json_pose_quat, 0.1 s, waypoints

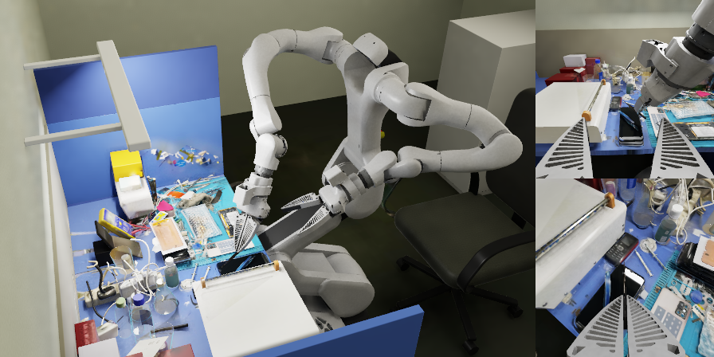R 517 212 64, 42 29 -86, 57 -82 1, 2. L 360 261 162, 92 0 -39, -1 -100 -1, 119. Camera 888 1482 1228, -28 -77 -56, -94 34 0
{"right": {"position": [0.517, 0.212, 0.064], "rotation": [0.076, -0.920, -0.288, -0.253], "gripper": 0.002}, "left": {"position": [0.360, 0.261, 0.162], "rotation": [0.003, -0.834, 0.007, -0.552], "gripper": 0.119}}

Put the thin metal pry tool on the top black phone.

{"right": {"position": [0.512, 0.216, 0.059], "rotation": [0.079, -0.921, -0.289, -0.249], "gripper": 0.000}}
